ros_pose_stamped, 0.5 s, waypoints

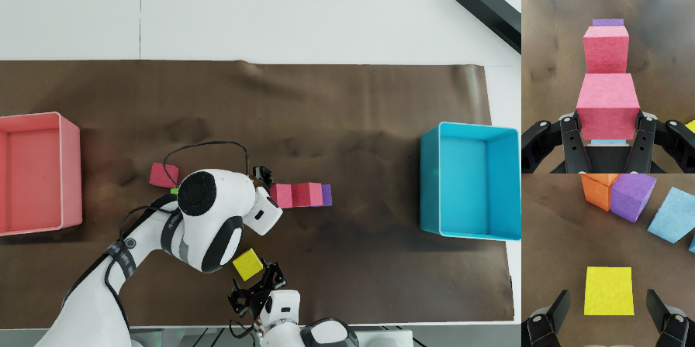R 303 23 91, 47 32 -82, 56 -83 0, 87. L 498 -40 140, 3 -42 -91, -100 -5 -1, 61. Camera 461 16 899, 13 -3 -99, 0 -100 3
right_pose: {position: {x: 0.3034, y: 0.0234, z: 0.0913}, orientation: {x: -0.913, y: -0.281, z: -0.283, w: 0.085}}
right_gripper: {position: 0.0871}
left_pose: {position: {x: 0.4981, y: -0.0405, z: 0.1403}, orientation: {x: 0.707, y: -0.673, z: 0.159, w: 0.147}}
left_gripper: {position: 0.0613}

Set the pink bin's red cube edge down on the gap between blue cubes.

right_pose: {position: {x: 0.3048, y: 0.0228, z: 0.0458}, orientation: {x: -0.912, y: -0.280, z: -0.287, w: 0.086}}
right_gripper: {position: 0.0874}
left_pose: {position: {x: 0.4983, y: -0.0387, z: 0.1106}, orientation: {x: 0.707, y: -0.673, z: 0.158, w: 0.147}}
left_gripper: {position: 0.0214}
